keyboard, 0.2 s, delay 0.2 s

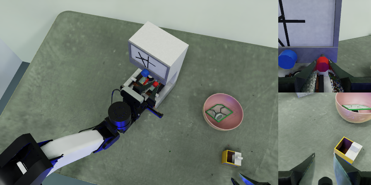R 303 678 13, -35 58 74, 91 3 41, 25. L 50 607 305, 62 10 78, 78 0 -62, 17. Camera 787, -1 91 42, 100 1 0

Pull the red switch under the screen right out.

L> a1 f1 z15
